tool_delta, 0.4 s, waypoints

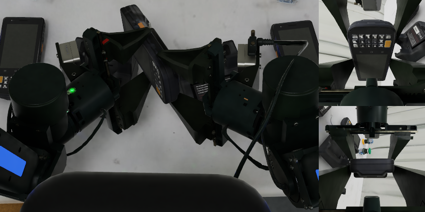R 9 667 431, -79 22 58, -10 -97 24, 68. L -19 681 476, 69 10 71, 10 97 -23, 69. Camera 849, 0 87 50, 100 0 0

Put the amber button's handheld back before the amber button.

R499500500500500500516 L500500501500500500459
